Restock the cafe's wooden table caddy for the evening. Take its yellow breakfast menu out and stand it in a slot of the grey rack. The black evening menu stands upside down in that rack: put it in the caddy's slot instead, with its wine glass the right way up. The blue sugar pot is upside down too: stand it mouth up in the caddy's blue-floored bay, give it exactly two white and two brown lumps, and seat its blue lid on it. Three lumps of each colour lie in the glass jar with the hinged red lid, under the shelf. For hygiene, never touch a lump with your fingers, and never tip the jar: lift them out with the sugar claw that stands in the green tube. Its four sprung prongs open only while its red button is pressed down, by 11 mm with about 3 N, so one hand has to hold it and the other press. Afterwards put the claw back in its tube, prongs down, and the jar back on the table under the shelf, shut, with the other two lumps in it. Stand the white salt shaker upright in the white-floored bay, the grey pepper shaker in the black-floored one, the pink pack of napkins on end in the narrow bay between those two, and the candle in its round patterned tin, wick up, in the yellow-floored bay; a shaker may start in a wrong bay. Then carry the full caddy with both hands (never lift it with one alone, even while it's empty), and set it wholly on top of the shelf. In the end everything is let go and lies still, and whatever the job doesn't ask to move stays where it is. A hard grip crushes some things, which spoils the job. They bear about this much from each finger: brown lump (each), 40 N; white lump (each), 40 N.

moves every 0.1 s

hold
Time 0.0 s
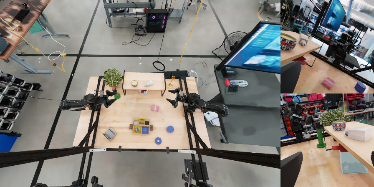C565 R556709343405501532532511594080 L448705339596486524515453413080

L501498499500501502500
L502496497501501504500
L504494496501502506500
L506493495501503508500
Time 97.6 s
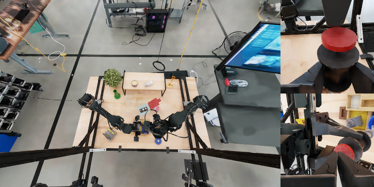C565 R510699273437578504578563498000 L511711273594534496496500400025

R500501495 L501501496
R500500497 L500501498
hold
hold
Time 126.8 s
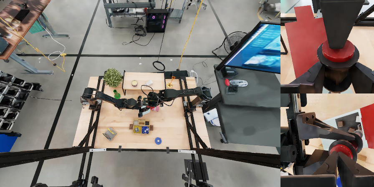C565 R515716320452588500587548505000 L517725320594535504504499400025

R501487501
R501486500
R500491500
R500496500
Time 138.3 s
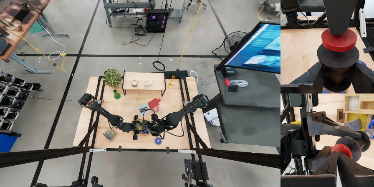C565 R507707275437578504578563496000 L509718276594535497497499400025

R500515500 L500506500
R500515500
R501508500
R501504500
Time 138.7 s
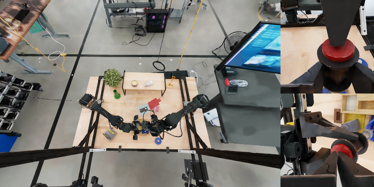C565 R507712275437577504577563496000 L508720276593535497496500400025

R501496500 L500493500
R501490501 L500487500
R500487501 L500484500
R500487501 L500484501
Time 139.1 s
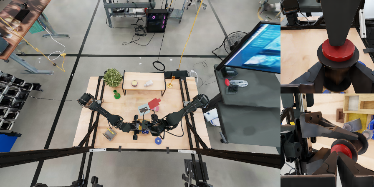C565 R507707275437577504577564496000 L509716276594535497496500400025

R501490505500499499500 L500488506
R501493510501498499500 L500491509500499500490
R501496513501497499500 L500493513499497500490
R501495513501497500500 L500494513500497500490
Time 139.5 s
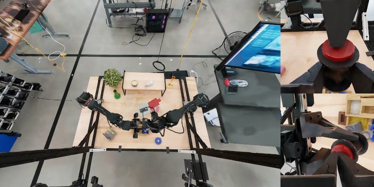C565 R507704279437578502578563499000 L509712280594535499499500400025

R501497514500497500500 L500494513500497500490
R501496513500497500500 L500494513
R501496513500497499500 L500494513500497500490
R501496514501497499500 L500494513500497500490
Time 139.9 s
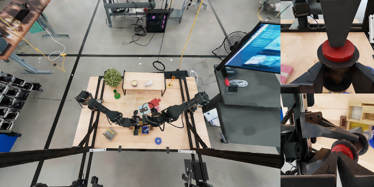C565 R507702284437578500578563502000 L509710285594535502502500400025

R501496513501497500500 L500494514500497500490
R502495513500497500500 L500493514500497499490
R502496513500497499500 L500494513500497500490
R501496513500497499500 L500494513499497500490
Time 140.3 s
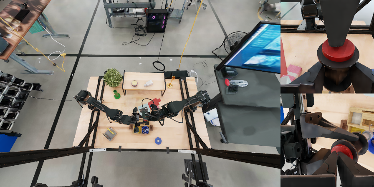C565 R507700289437578497577563505000 L509708290593535506507500400025

R501496513501497500500 L501493513499497500490
R501496512500496500500 L501493514500497499490
R502496513500496499500 L500493513500497499490
R501496513500497500500 L500494513500497500490
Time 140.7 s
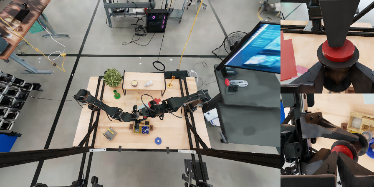C565 R508697295437578494577563508000 L509706295593535510511499401025

R501496513501497500500 L500494513500497500490
R502497512501497499500 L500493513500497500490
R501498508 L500495509
R501498506500498500500 L500495507
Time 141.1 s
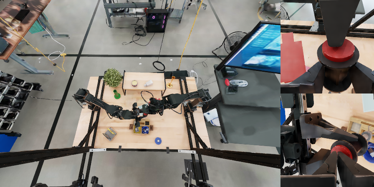C565 R508696299437578493577563511000 L509704300593535513514500401025

R501498507 L500495508500498500490
R501498508500498499500 L501495509
R501497507 L501495508500498499490
R501498507500498500500 L500495507
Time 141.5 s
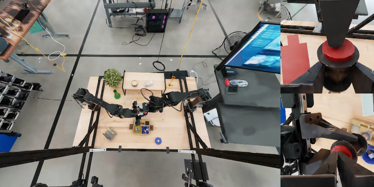C565 R508694302438578492577563513000 L509702303592535515516500401025

R500498507 L500496507500498500490
R501499505500498500500 L500496507
R501499504 L500497503
R501499503 L500497504
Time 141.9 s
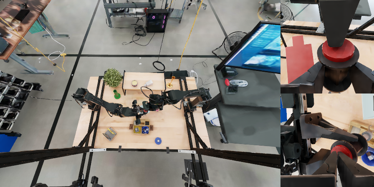C565 R508693304437577491576563514000 L510702305592535517518500402025

R500499503500499499500 L500498504499499500490
R501499504 L500498504
R501499504500498500500 L500498504
R500499504 L500497505500499500490
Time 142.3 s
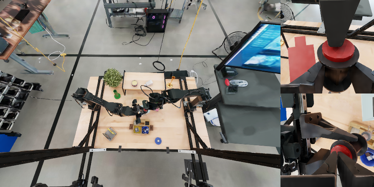C565 R508693306438578490576563515000 L510701306592535517519499402025

R500500504 L500497504
R501499504 L500496504500499499490
R501499505500499499500 L500496505
R501499504 L500496505500498499490
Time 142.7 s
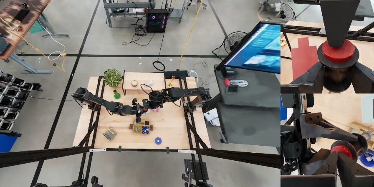C565 R508692307438578489576563516000 L510700308592535519520499402025

R501499504500498499500 L500496505
R500500504 L500498505
R500500502 L500498503
hold
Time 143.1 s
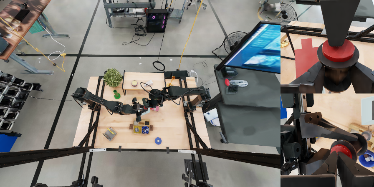C565 R508691309438578488576563517000 L510699309592535520521499402025

hold
hold
hold
L500498500
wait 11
R500500505 L500500505
R500500511 L500500511
R500500514 L500499515
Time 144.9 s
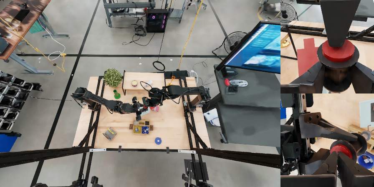C565 R508692311439578488576562517000 L510700312591535520521499402025

R500500514501499500500 L500500514501499500490
R500498514 L500499514
R500499514 L500499514
R500503511 L500504511
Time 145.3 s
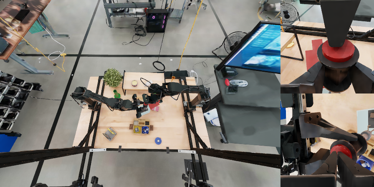C565 R508692317439578488576562518000 L510700318591535521522500403025

R500508508 L500508508
R499512503 L500512504
R500513501501500499500 L501513502
R500514500501500497500 L501514500
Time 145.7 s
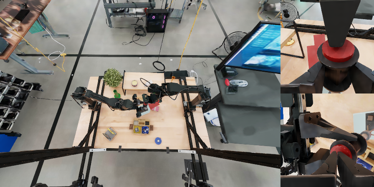C565 R508696318440579488577561518000 L510704319591535521522500402025

R500514500501500496500 L501514500
R499514500501500496500 L500514499
R499514500501500497500 L500514500
R499515500501500496500 L500514500
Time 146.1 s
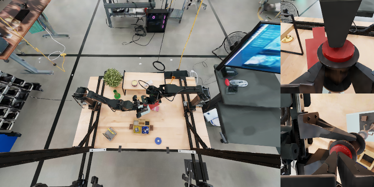C565 R508702318444582489580557519000 L510710319591535520522500402025

R499515500501500496500 L501514500
R500514500501500496500 L501515500
R500514500501500497500 L501514500
R500515499501500497500 L501514499
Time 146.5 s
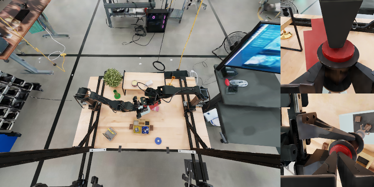C565 R508708318448585490583552520000 L510716319591535520522500402025

R500515499501500496500 L501514498
R500513498500500496500 L501513498
R500512499500500497500 L501512499
R499510500 L500510500
